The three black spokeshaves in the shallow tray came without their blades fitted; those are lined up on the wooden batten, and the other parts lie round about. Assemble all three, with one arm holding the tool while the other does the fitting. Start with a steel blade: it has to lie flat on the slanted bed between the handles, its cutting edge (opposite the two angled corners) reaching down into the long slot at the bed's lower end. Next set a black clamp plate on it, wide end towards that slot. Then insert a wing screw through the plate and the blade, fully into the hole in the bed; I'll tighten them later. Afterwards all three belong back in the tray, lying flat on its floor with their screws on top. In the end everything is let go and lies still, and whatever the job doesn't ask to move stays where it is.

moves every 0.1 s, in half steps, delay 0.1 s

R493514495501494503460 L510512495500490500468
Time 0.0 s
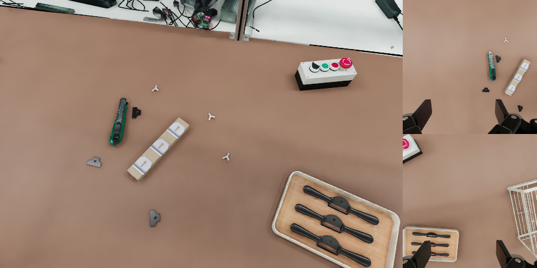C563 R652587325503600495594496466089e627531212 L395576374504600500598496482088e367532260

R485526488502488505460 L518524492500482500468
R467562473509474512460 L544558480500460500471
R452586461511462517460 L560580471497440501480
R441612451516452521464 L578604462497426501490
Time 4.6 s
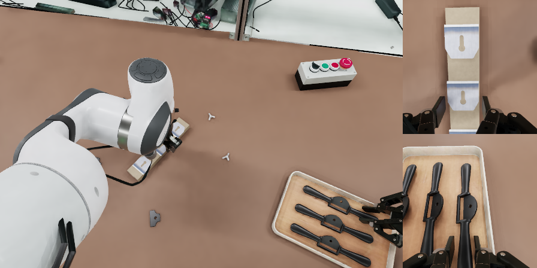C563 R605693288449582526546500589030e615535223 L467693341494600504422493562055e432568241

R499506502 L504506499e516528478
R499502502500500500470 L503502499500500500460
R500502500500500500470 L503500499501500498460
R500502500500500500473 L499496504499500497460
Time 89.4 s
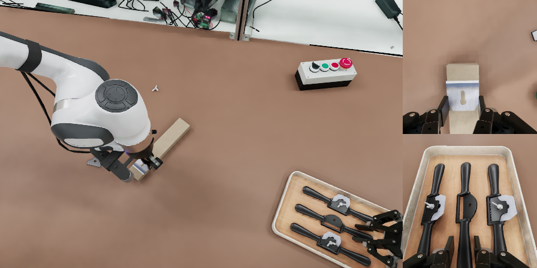C563 R598693277448582524543501590031e617533218 L456693327496600504423494563044e370553295

R499504502
hold
R499498502500500500469
R500500500500500500469
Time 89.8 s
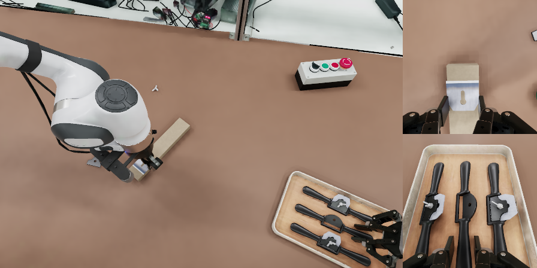C563 R598694277448582524543501590028e616533219 L456693327496600504423494563044e370553295

R500500500500500500473
R500500500500500500481
R500500500500500500481
R500500500500500500481
R500484500
R500468500
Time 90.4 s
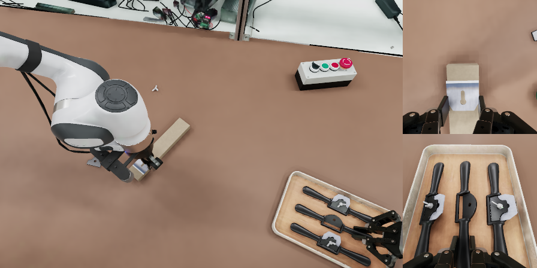C563 R598693277448582524543501590019e618532216 L456693327496600504423494563044e370553295

R489444502
R480434503
R449458511
R424484521
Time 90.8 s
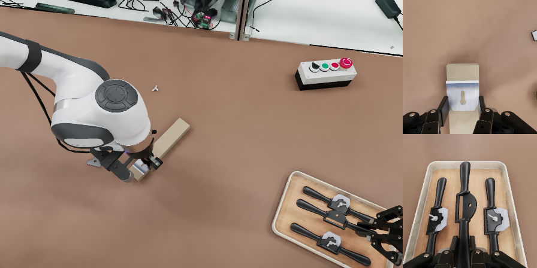C563 R593682279447581525543500590019e620530208 L456693327496600504423494563044e370553295

R400506530
R392506540
R390500541
R390500539
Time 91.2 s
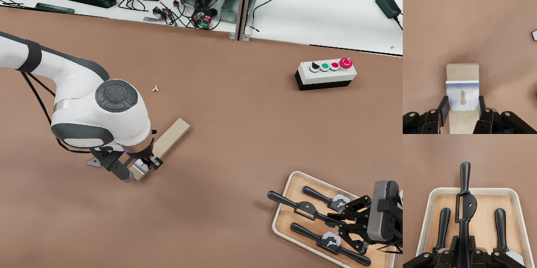C563 R572682285447582524543501590019e612531212 L456693327496600504423494563044e370553294

R390502539501504498490 L500484500
R390500541 L500464500
R390502539 L517452493503498497490
R390500539 L532454488510496497490
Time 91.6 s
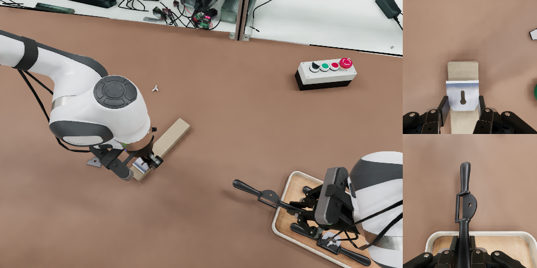C563 R549682292448582525544501590019e601536217 L457688327497600505422494563044e371552293

R402502537 L573476473519492490490
R411500534 L604488472525490484490
R442518524 L622500470531490479490
R467536516 L622502474533490480490
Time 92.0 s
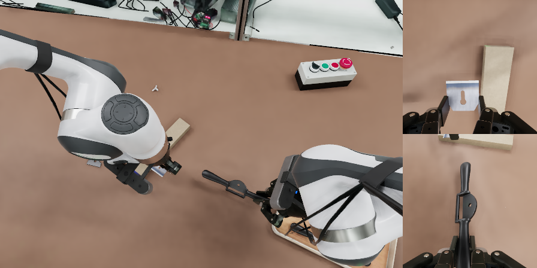C563 R531683299448582525544500590019e591541222 L476685320506598520418493557044e380550288

R492554505 L626506475532488477490
R494554504 L628510470530488477490
R497534503 L625518473530490477490
R497518503 L623520477530490477490
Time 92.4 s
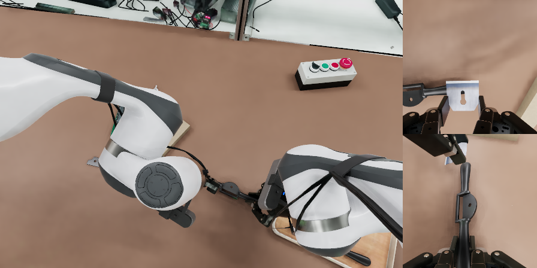C563 R530694299449582525544501590019e586546227 L502686314519589542413495549044e397555285

R497502503 L603518480524492481490
R497504501 L579516486518494485490
L539506499510496491490
L516500504504500495490
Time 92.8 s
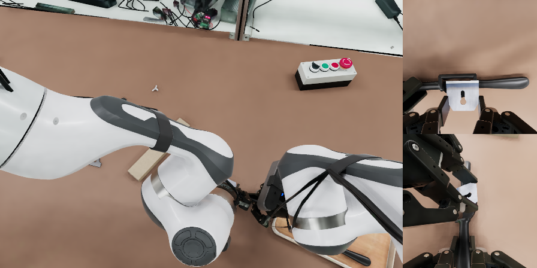C563 R530695299448582525544500590019e585547228 L519690310526580554411499545044e409563283

L501496503
L501494503
L500496500
L500496500
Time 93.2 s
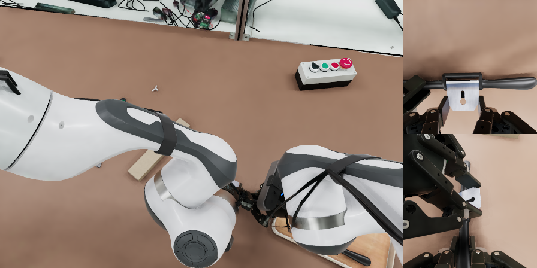C563 R529695299448582525544500590019e584547228 L519690310526580554411499545044e410564283

hold
hold
hold
hold
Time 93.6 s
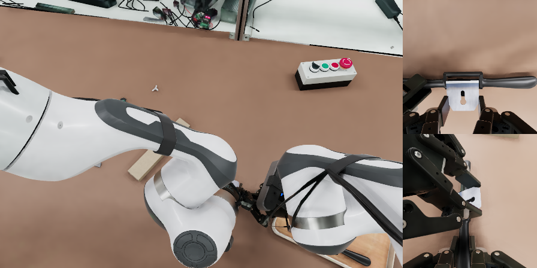C563 R529695299449582525544500590019e584547228 L519690310527580554411499545044e410564283

hold
L500502500499498502490
L500504500499498504490
L502506501
L504510501499500504490
L501512503
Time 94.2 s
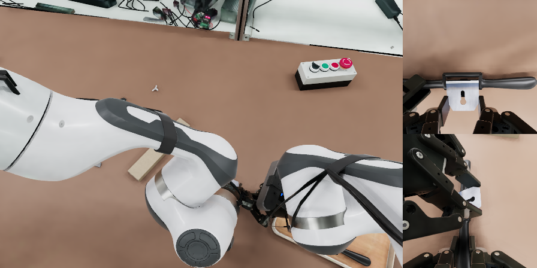C563 R529695299449582525544500590019e584547228 L519691310525581554411498545044e410564283

L502512505
L504508501
L502506501
hold
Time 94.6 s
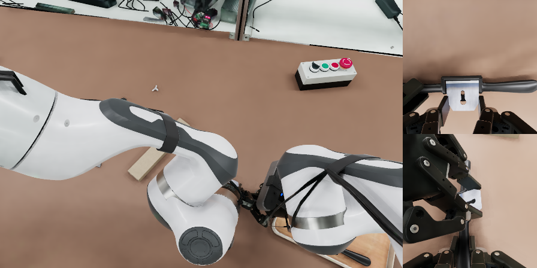C563 R529695299448582525544500590019e584547228 L519692311524581553411497545044e411565284

hold
hold
L502502501500500500514
L502502501500500500509
L502500501500500500509
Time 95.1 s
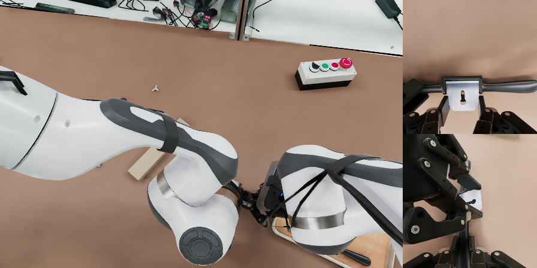C563 R529695299448582525544500590019e584547228 L519692311524581553411497545050e411565284

hold
L498484495
L495470490
L474458489497498501500
